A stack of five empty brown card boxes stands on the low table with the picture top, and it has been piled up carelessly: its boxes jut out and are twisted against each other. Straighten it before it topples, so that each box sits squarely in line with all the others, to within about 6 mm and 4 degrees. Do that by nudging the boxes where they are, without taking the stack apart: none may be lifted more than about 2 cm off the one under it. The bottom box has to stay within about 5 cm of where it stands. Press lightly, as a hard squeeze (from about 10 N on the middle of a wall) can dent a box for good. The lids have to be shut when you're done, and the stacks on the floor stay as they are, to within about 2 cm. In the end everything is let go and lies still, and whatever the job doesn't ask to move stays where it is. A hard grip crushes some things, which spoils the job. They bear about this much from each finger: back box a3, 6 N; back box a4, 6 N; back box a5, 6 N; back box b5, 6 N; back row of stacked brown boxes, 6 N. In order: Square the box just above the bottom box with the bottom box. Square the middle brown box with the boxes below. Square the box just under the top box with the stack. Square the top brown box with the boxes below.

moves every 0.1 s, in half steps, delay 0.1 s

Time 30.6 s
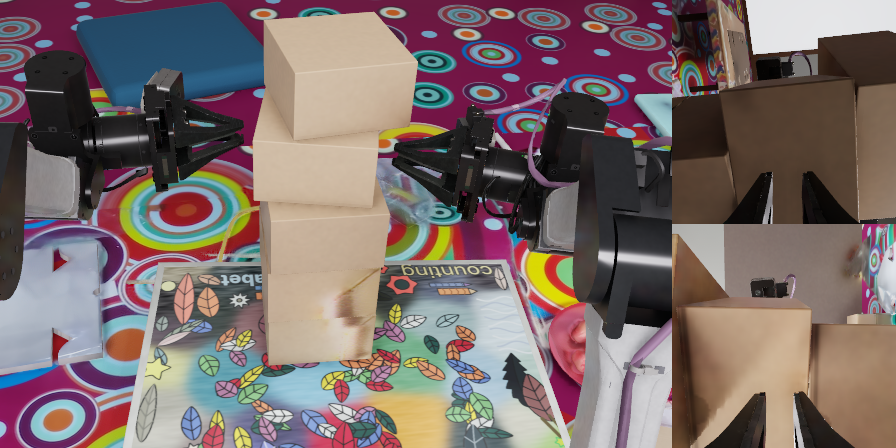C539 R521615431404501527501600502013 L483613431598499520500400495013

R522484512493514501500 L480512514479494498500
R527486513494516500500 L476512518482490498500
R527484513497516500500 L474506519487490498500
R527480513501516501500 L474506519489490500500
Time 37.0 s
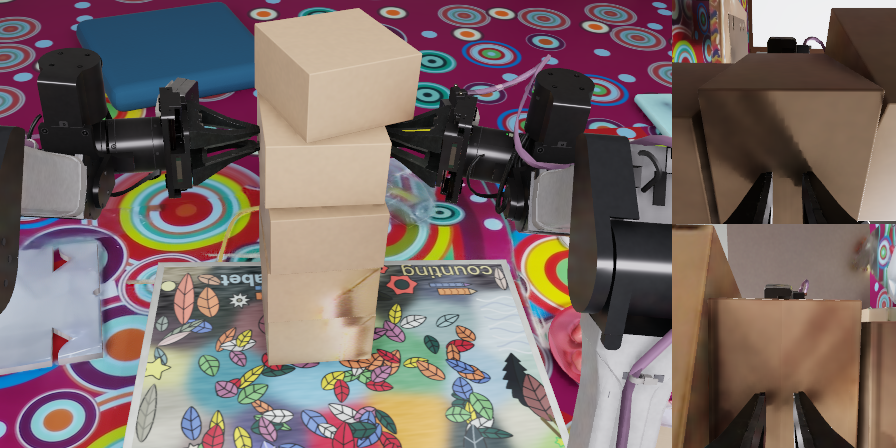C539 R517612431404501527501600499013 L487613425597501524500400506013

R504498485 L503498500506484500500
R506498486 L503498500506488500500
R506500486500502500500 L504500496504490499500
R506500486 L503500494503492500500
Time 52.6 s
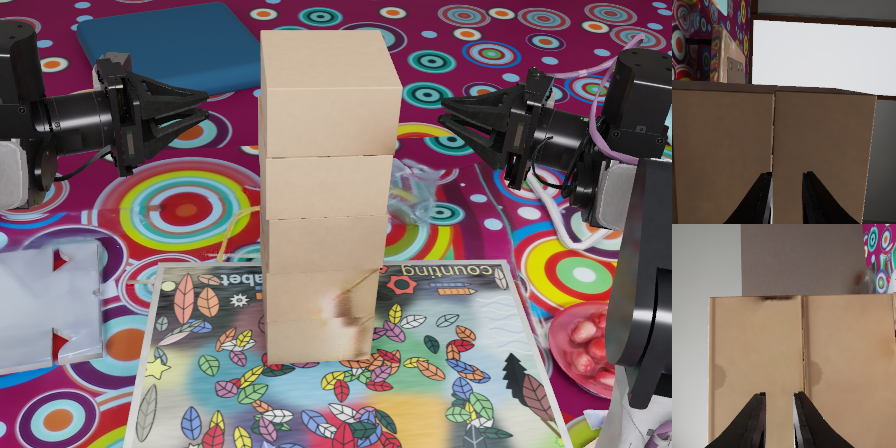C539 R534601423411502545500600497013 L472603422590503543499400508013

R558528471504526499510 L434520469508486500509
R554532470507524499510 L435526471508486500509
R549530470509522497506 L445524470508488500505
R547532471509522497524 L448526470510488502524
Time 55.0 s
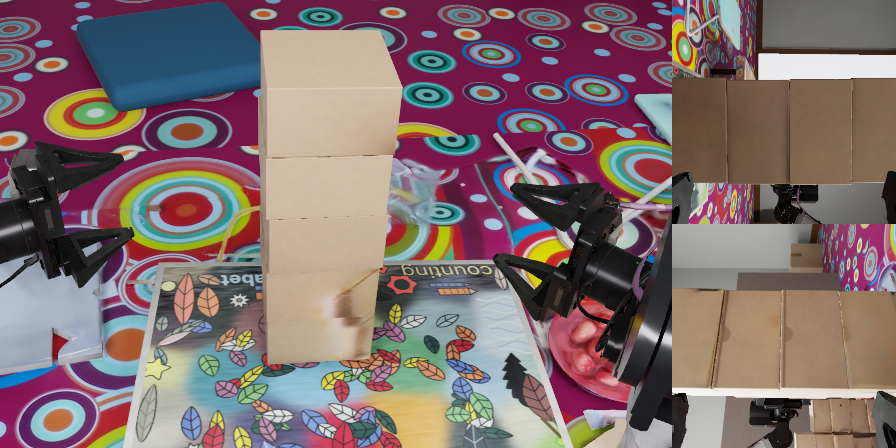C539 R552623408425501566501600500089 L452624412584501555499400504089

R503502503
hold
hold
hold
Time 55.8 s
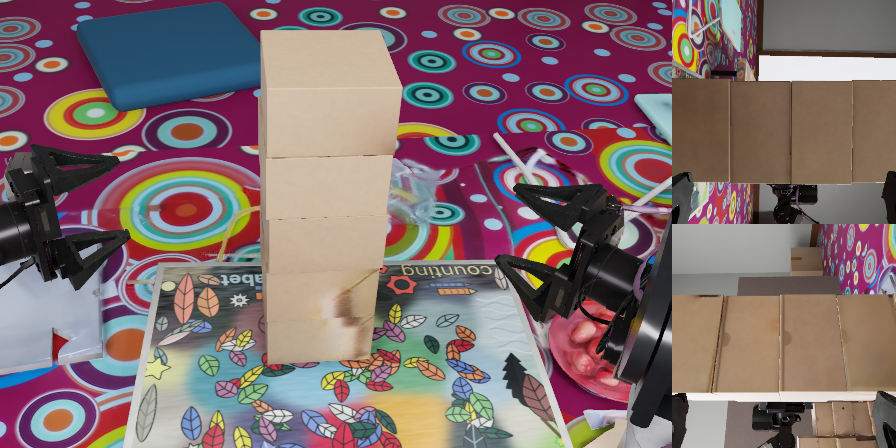C539 R552623408425501567500600499089 L452625412583501555498400504089

hold
hold
hold
hold
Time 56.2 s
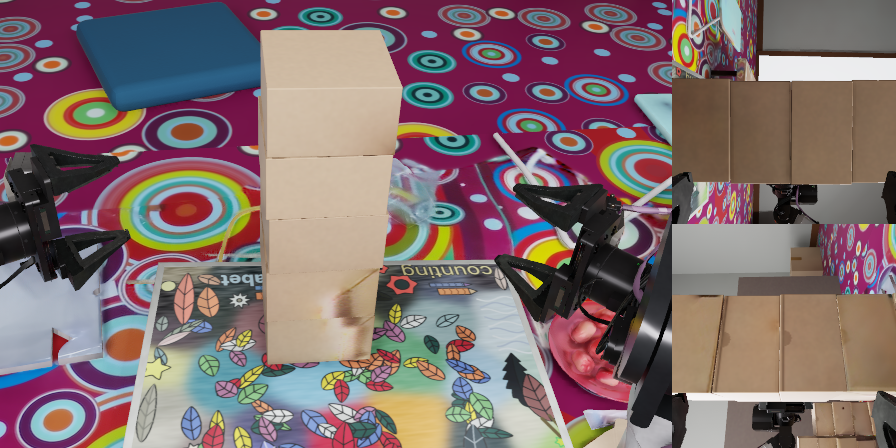C539 R552623408425501567500600499089 L452625412583501555498400504089

hold
hold
hold
hold
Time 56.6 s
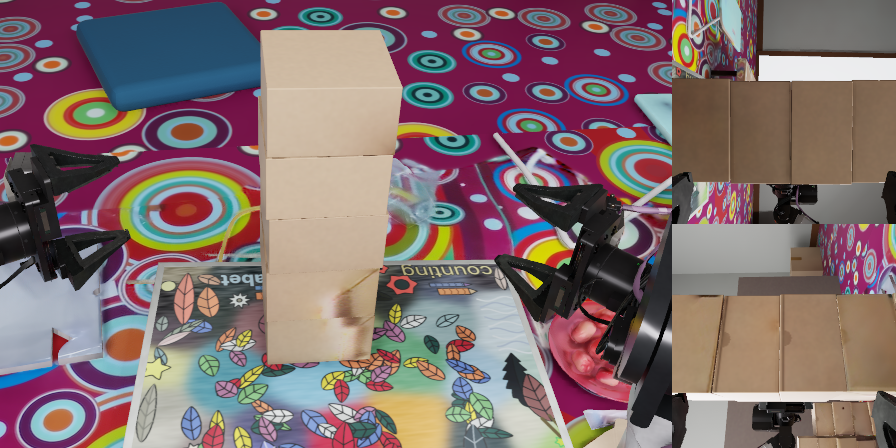C539 R552623408425501567500600499089 L452625412583501555498400504089

done
